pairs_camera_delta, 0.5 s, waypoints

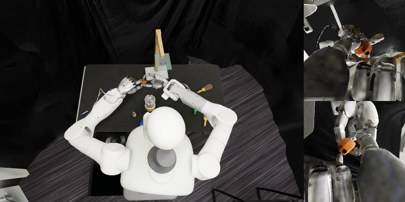R -50 -125 1083, -97 19 16, 4 75 -66, 51, tips -46 -71 202, -44 -132 202, -17 -80 100, 3 -81 93, 21 -87 83. L -54 -123 1088, 81 -29 51, 20 -68 -71, 11, tips -30 93 193, -31 113 195, -13 80 100, 8 81 93, 26 87 83. Camera 1275, 1 -35 -94

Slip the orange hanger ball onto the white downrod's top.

R: position x=-5 y=+1 z=+3 rotation rx=+0.3 ry=-0.2 rz=+0.6 grip=-17 thumb thumb_x=+3 thumb_y=-6 thumb_z=-1 index index_x=+3 index_y=+8 index_z=-1 | L: position x=+0 y=+0 z=+0 rotation rx=+0.0 ry=+0.0 rz=+0.0 grip=-3 thumb thumb_x=+0 thumb_y=+0 thumb_z=+0 index index_x=+0 index_y=+0 index_z=+0 ring ring_x=+0 ring_y=+0 ring_z=+0
